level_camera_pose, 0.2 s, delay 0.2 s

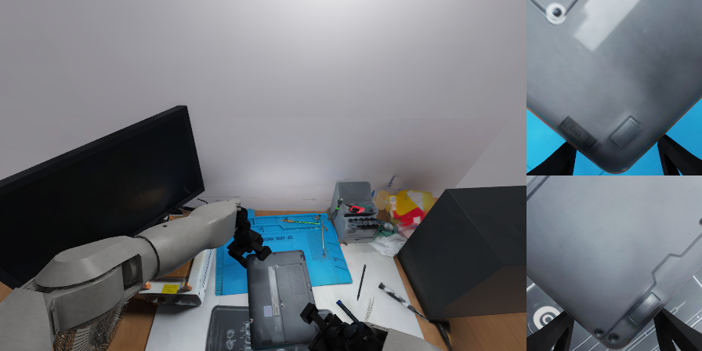R 171 852 195, -29 92 27, 66 -1 75, 64. L -31 850 436, 22 96 -20, -65 -1 -76, 65. Base. Camera 875, 1 71 71, 100 -2 0
R543713299471592527566499575064 L492713359522596480435499424065 B500500500

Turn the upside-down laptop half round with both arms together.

R541712296469592524565502576090 L494712359523595481434501425090
